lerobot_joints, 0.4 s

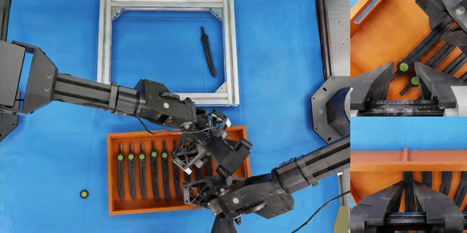R joints 29 23 13 -5 57 -61, -181 -107 17, 11 -1 -99, -7 100 -2, 12. L joints -5 38 -11 -20 44 47, -102 -99 30, -27 -33 -90, -77 64 -1, 29. Camera -162 16 787, 19 -4 -98, 1 -100 4
{"right_j1.pos": 29.3, "right_j2.pos": 23.4, "right_j3.pos": 13.4, "right_j4.pos": -5.5, "right_j5.pos": 56.6, "right_j6.pos": -61.4, "right_grip.pos": 18, "left_j1.pos": -5.5, "left_j2.pos": 37.5, "left_j3.pos": -11.1, "left_j4.pos": -20.5, "left_j5.pos": 43.6, "left_j6.pos": 47.0, "left_grip.pos": 44}

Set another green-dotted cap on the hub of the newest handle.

{"right_j1.pos": 29.4, "right_j2.pos": 23.4, "right_j3.pos": 13.4, "right_j4.pos": -5.6, "right_j5.pos": 56.7, "right_j6.pos": -61.3, "right_grip.pos": 34, "left_j1.pos": -5.0, "left_j2.pos": 34.2, "left_j3.pos": -13.7, "left_j4.pos": -18.5, "left_j5.pos": 49.6, "left_j6.pos": 44.2, "left_grip.pos": 43}
